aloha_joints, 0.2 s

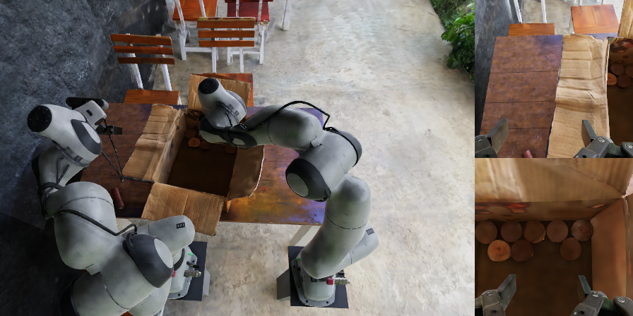R joints 27 20 16 -103 -17 128 62, 525 138 221, 19 -3 -98, -18 -98 -1, 75. L joints 22 -41 16 -148 -9 132 42, 379 526 389, 49 -1 -87, -2 -100 0, 87. Camera -188 20 1242, 49 2 -87, 5 -100 0
[0.385, -0.712, 0.272, -2.591, -0.158, 2.298, 0.732, 0.99, 0.472, 0.354, 0.278, -1.795, -0.299, 2.233, 1.085, 0.85]

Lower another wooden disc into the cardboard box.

[0.385, -0.712, 0.272, -2.591, -0.158, 2.298, 0.732, 0.99, 0.396, 0.123, 0.281, -1.958, -0.197, 2.173, 0.985, 0.89]
